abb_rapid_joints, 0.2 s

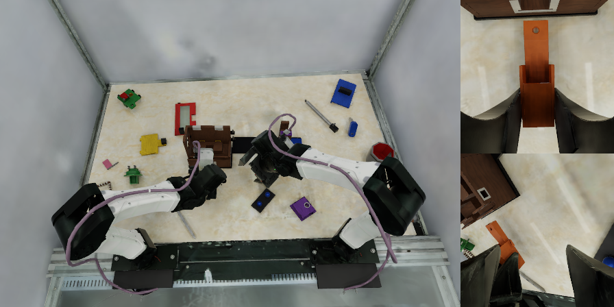R joints 46 85 52 -25 8 86, 254 -33 93, 46 29 -84, -55 -64 -53, 75. L joints -55 77 35 -17 -32 -40, 222 114 52, 69 -7 -72, -9 -100 1, 32. Camera -194 7 963, 51 2 -86, -2 -100 -4
T_ROB_R: MoveAbsJ [45.6,85.2,52.0,-24.7,7.9,85.7], vmax, fine, tool0;
T_ROB_R: g_MoveTo 75.2;
T_ROB_L: MoveAbsJ [-55.3,76.7,35.5,-17.0,-31.9,-40.5], vmax, fine, tool0;
T_ROB_L: g_MoveTo 32.1;

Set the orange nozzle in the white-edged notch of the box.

T_ROB_R: g_MoveTo 74.6;
T_ROB_L: MoveAbsJ [-54.0,78.2,35.8,-15.3,-31.3,-39.3], vmax, fine, tool0;
T_ROB_L: g_MoveTo 0.2;
